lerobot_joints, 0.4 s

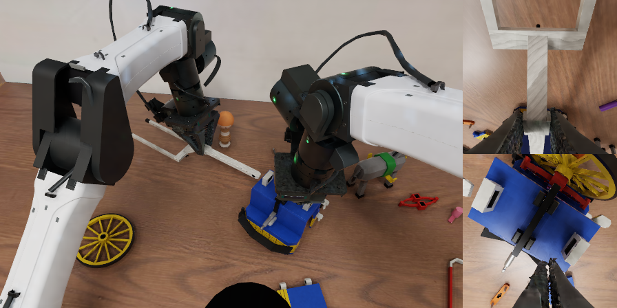R joints 30 95 75 -59 5 26, 303 -96 141, 21 1 -98, 5 -100 0, 0. L joints -14 142 139 -91 15 -78, 432 91 119, -13 -22 -97, 89 -45 -1, 20. Camera -25 2 567, 70 4 -71, 9 -100 3
{"right_j1.pos": 29.9, "right_j2.pos": 95.4, "right_j3.pos": 75.0, "right_j4.pos": -58.7, "right_j5.pos": 4.5, "right_j6.pos": 26.0, "right_grip.pos": 0, "left_j1.pos": -13.7, "left_j2.pos": 142.0, "left_j3.pos": 139.1, "left_j4.pos": -90.8, "left_j5.pos": 14.8, "left_j6.pos": -78.2, "left_grip.pos": 21}

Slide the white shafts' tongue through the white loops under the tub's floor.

{"right_j1.pos": 31.1, "right_j2.pos": 95.9, "right_j3.pos": 73.4, "right_j4.pos": -56.7, "right_j5.pos": 5.8, "right_j6.pos": 31.9, "right_grip.pos": 0, "left_j1.pos": -13.7, "left_j2.pos": 142.0, "left_j3.pos": 139.4, "left_j4.pos": -91.0, "left_j5.pos": 14.8, "left_j6.pos": -78.2, "left_grip.pos": 5}
